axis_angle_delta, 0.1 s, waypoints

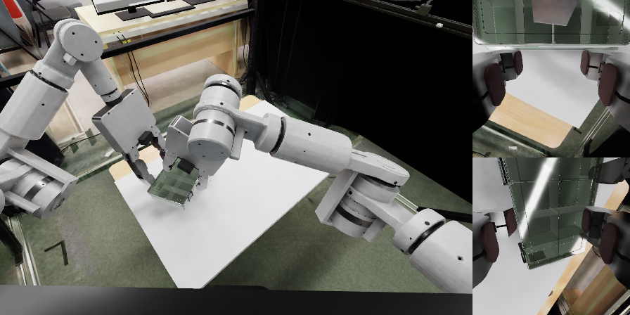R 498 176 87, 24 35 -91, 36 84 41, 101. L 530 269 66, -9 -21 -97, -93 36 1, 101. Base. Head 0 50. Camera 60 -1 717, 64 0 -77, 1 -100 1

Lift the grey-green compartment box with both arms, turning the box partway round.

right position: 0.0 0.0 0.0; rotation: 0.14 0.96 -0.24 0.2
left position: 0.0 0.0 0.0; gripper: 10.2
base: 1.5 -1.3 1.4
head: 0.0 -0.3
